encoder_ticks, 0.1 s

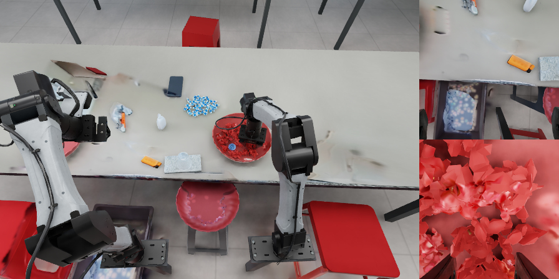R joints 9 122 90 -58 4 26, 396 -188 35, 1 -7 -100, -28 -96 7, 46. L joints 25 81 100 -85 11 22, 273 331 312, 45 0 -89, 1 -100 1, 98. Camera -113 4 844, 56 -2 -83, -3 -100 0
2152,3437,3075,1385,2096,2340,46,2333,2964,3187,1080,2176,2297,98

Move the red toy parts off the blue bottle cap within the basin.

2161,3421,3105,1394,2077,2339,46,2333,2964,3187,1080,2176,2297,98
